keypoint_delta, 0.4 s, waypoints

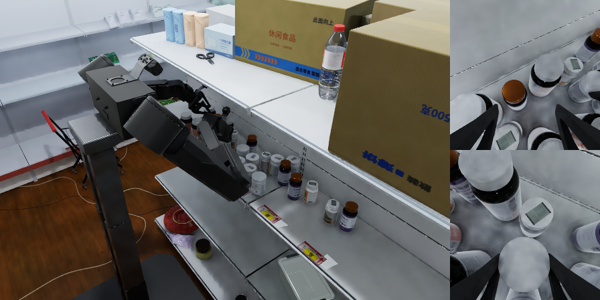R -3 789 1247, 28 79 55, 89 1 -46, 53. L -76 723 1388, 77 64 6, 9 0 -100, 66. Camera 870, 0 56 83, 100 0 0

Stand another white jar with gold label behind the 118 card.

R500500500487501507514500493 L500500500500500504501499495
